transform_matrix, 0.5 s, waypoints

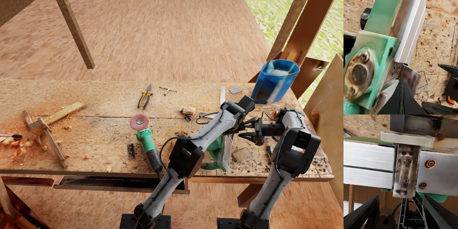R 396 -231 136, 24 87 -42, -97 24 -7, 56. L 394 -178 136, 31 -21 -93, 11 -96 25, 0. Camera -109 74 879, 62 4 -78, 4 -100 -1
right matrix: -0.043 -0.969 0.243 0.396 -0.425 0.238 0.873 -0.231 -0.904 -0.065 -0.422 0.136; gripper: 0.056
left matrix: 0.944 0.112 0.311 0.394 0.182 -0.961 -0.206 -0.178 0.276 0.251 -0.928 0.136; gripper: 0.000

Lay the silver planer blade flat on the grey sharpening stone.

right matrix: -0.175 -0.965 0.197 0.392 -0.485 0.258 0.835 -0.222 -0.857 0.051 -0.513 0.130
left matrix: 0.944 0.107 0.311 0.395 0.176 -0.962 -0.206 -0.178 0.277 0.250 -0.928 0.136
